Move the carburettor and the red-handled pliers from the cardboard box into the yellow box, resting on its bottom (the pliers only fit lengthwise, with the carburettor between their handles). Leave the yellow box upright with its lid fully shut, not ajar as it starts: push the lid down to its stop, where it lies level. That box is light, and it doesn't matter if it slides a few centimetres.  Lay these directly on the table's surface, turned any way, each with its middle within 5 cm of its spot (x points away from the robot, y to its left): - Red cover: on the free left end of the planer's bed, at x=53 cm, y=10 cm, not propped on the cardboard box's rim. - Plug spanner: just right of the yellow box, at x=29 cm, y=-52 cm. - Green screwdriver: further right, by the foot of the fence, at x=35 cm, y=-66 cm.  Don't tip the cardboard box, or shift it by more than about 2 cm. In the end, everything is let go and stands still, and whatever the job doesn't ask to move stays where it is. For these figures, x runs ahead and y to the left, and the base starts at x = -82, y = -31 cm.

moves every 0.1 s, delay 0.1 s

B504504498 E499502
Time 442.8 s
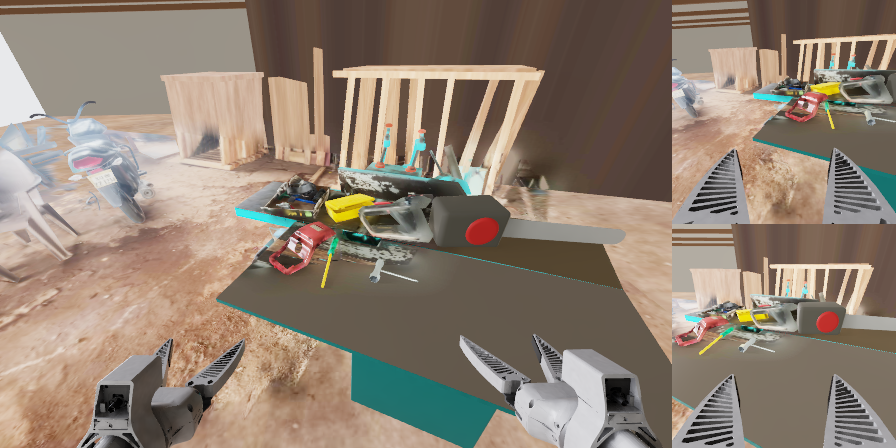C532 R571610327500537593600500500119e549558167 L437609328498536593600504500119e438557165 E500533

B507507496
B511510494
B514513493
B515515493
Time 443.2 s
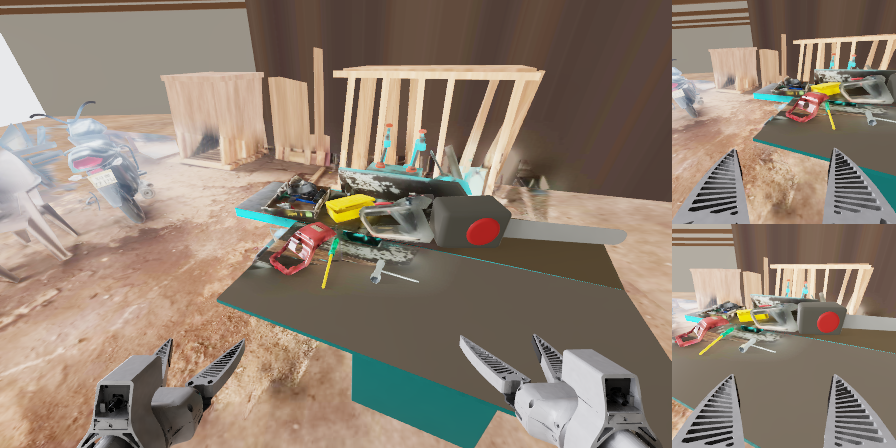C532 R571609327501537593600500499119e548558167 L438609329499536593600504499119e437556166 E500533

B516516492
B516516492
B516516492
B516516492
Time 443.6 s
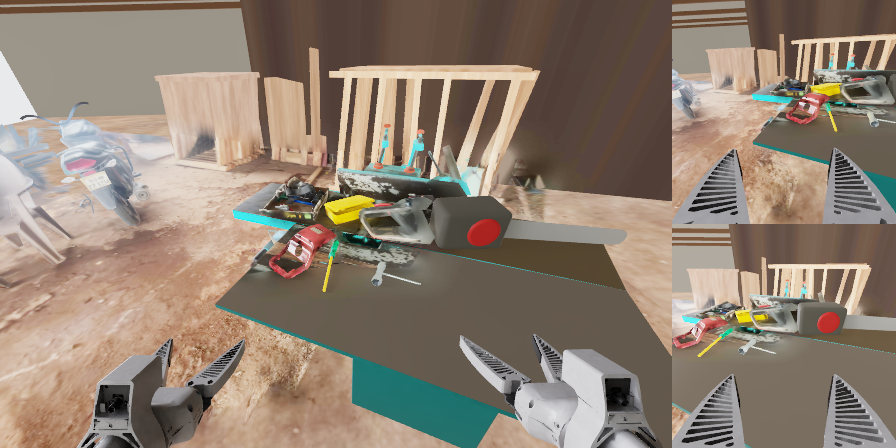C532 R570612326500537593600500500119e550560166 L437612326498536593600504501119e439559163 E500533

B516516492
B516516492
B516516492
B516516492
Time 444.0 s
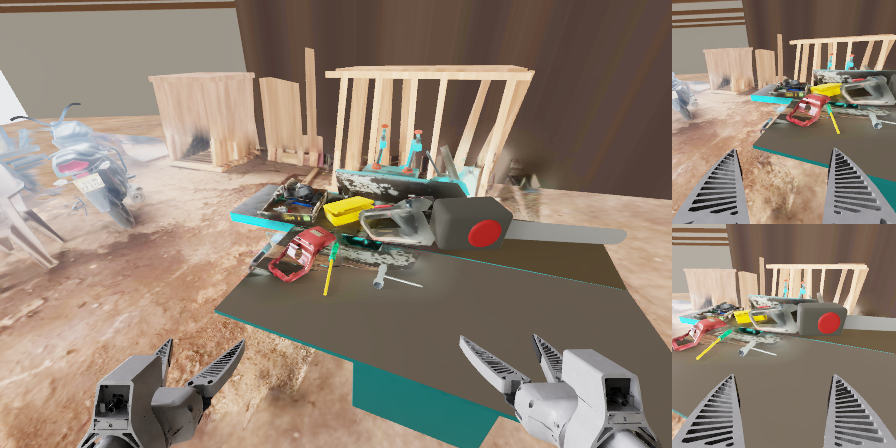C532 R575608330500537593600500500119e554556169 L442607330498536593600504501119e443555167 E500533

B516516492
B516516492
B516516491
B516516491
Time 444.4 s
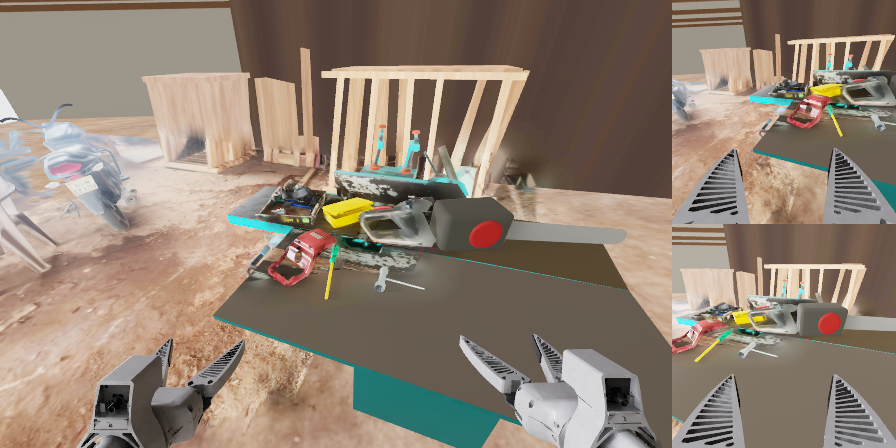C531 R571611329500537593600500500119e550559168 L438610329498536593600504500119e439558166 E500533

B516516491
B516516492
B516516492
B516516492
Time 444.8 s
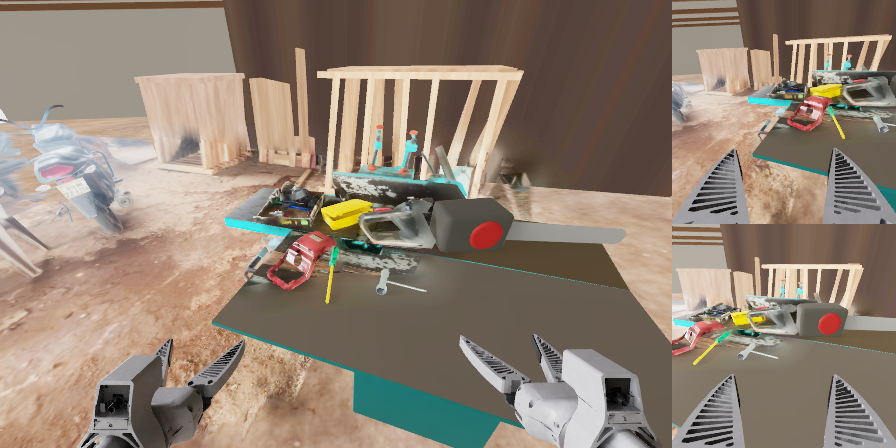C532 R576615327499537593600500501119e556563166 L443614326497536593600504501119e445562163 E500533

B516516492
B516516492
B516516492
B516516492
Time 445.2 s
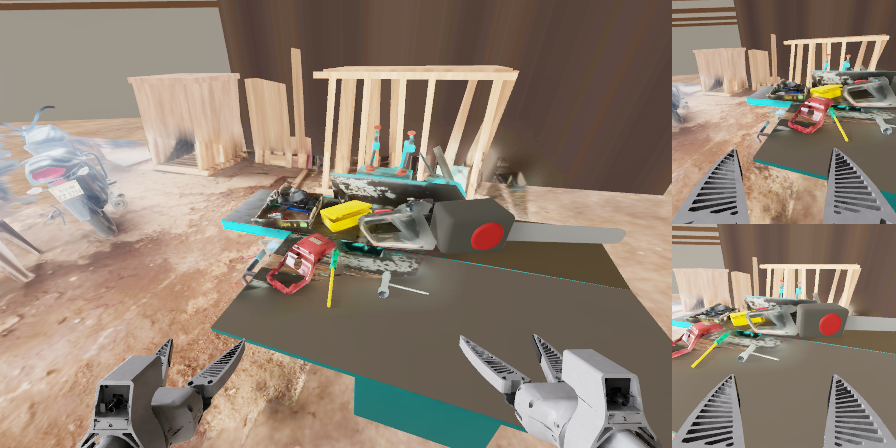C531 R569612329501537593600500499119e547560168 L436612330499536593600504500119e436559167 E500533

B516516492
B516516492
B516516492
B516516492
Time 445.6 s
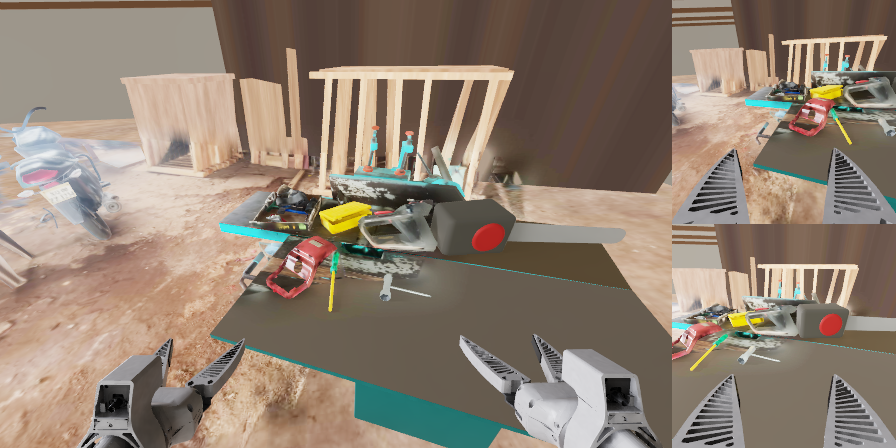C532 R570611328500537593600500500119e550560167 L437611328498536593600504501119e439559165 E500533

B516516492
B516516492
B516516492
B516516492
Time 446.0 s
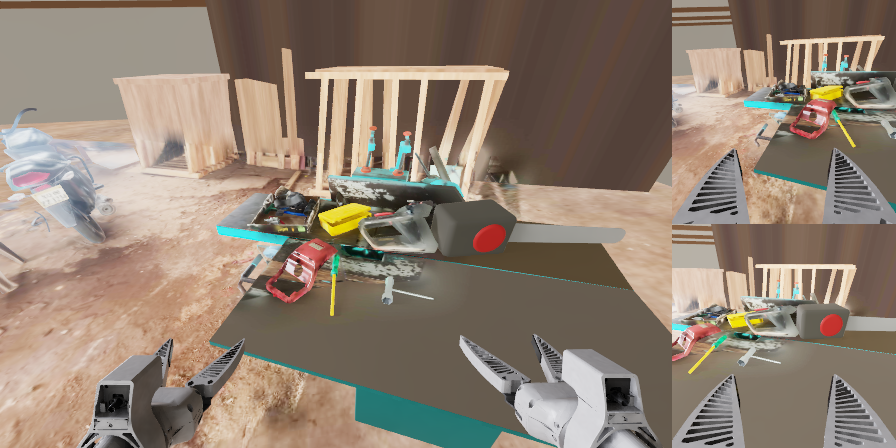C532 R573613328499537593600500500119e553561168 L440612328497536593600504501119e442560165 E500533

B516516492
B516516492
B516516492
B516516492
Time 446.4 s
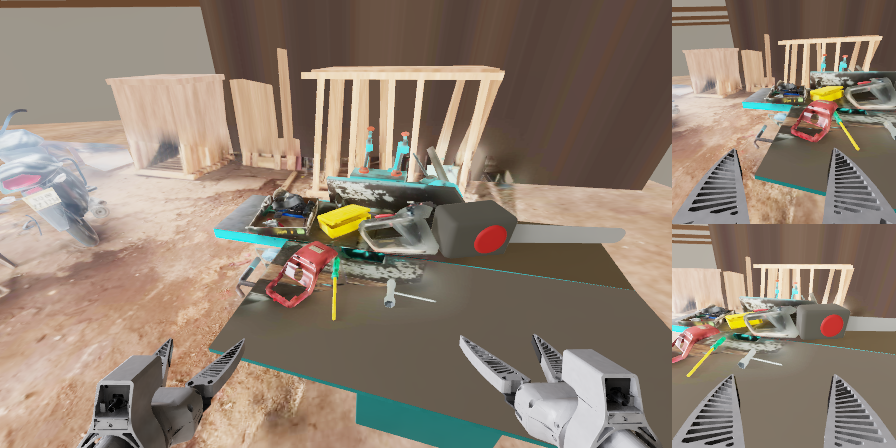C532 R571613328499537593600500501119e551561168 L437612327497536593600504501119e440560164 E500533

B516516492
B516516491
B516516491
B516516491
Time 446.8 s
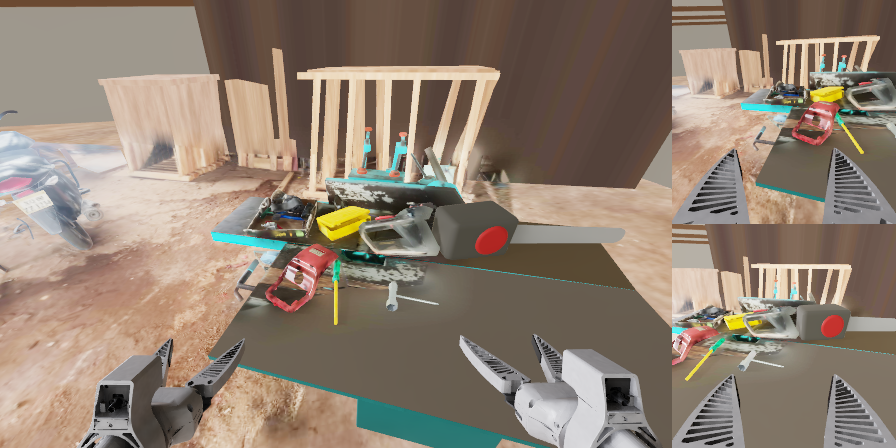C532 R571613327499537593600500501119e552561167 L438612326497536593600504501119e440560163 E500533

B516516492
B516516492
B516516492
B516516492
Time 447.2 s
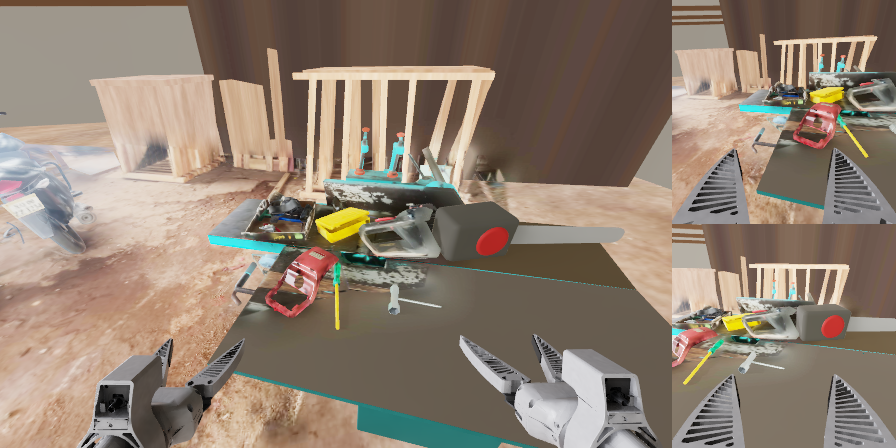C532 R569610331499537593600500501119e550558170 L436609330497536593600504501119e439557167 E500533

B516516492
B516516492
B516516492
B516516492
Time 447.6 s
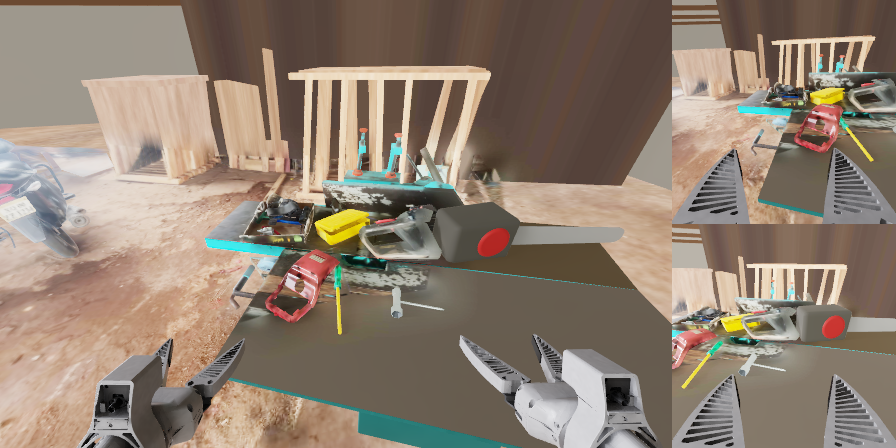C532 R568612329500537593600500499119e547561169 L435612330498536593600504500119e436559167 E500533

B516516492
B516516492
B516516492
B516516492
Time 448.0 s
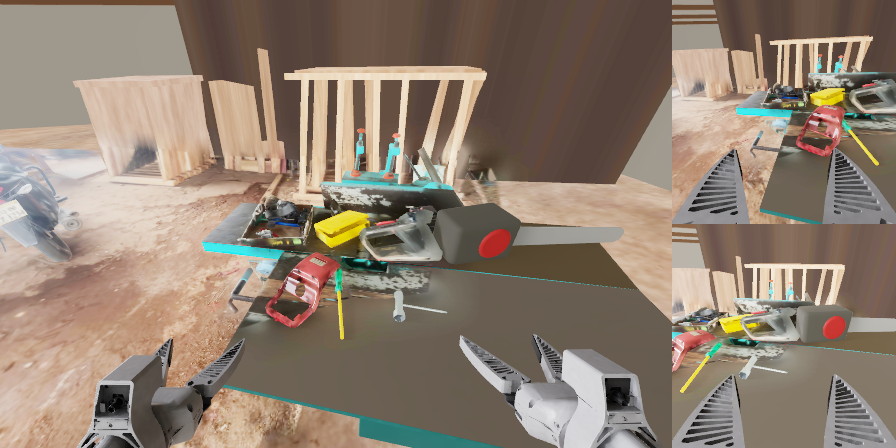C532 R572612329499537593600500501119e553561169 L439612328497536593600504502119e442559165 E500533

B516516492
B516516492
B516516492
B516516492
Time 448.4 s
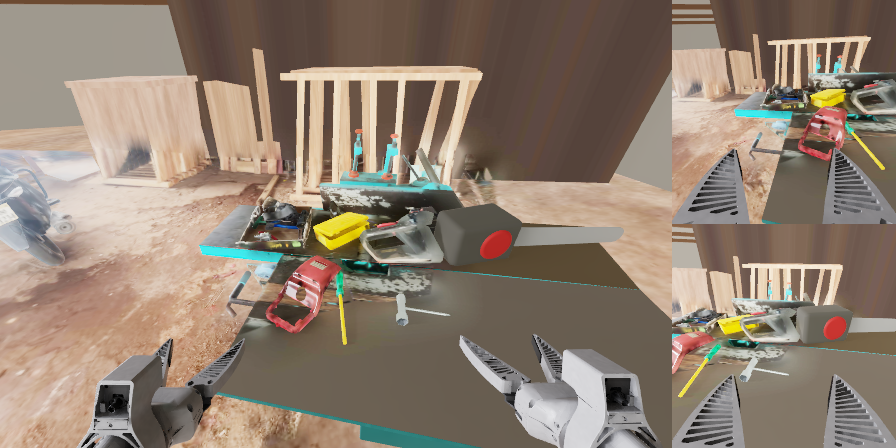C532 R573608327500537593600500500119e551556167 L439607328498536593600504500119e440555165 E500533

B516516492
B516516492
B516516492
B515516492
